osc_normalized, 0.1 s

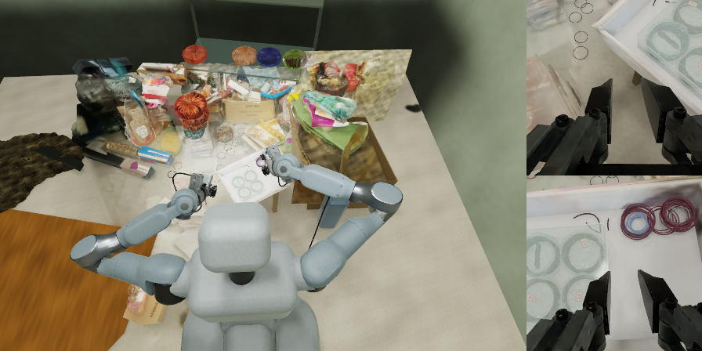R 534 -103 455, 50 22 -84, 42 -91 1, 25. L 455 137 458, 62 -21 -76, -33 -94 0, 24. Camera -195 -47 1625, 51 -3 -86, -6 -100 0

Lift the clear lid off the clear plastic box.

[-0.007, 0.037, -0.045, -0.009, 0.038, 0.009, 0.53, 0.011, -0.035, -0.005, 0.005, 0.012, -0.007, 0.53]
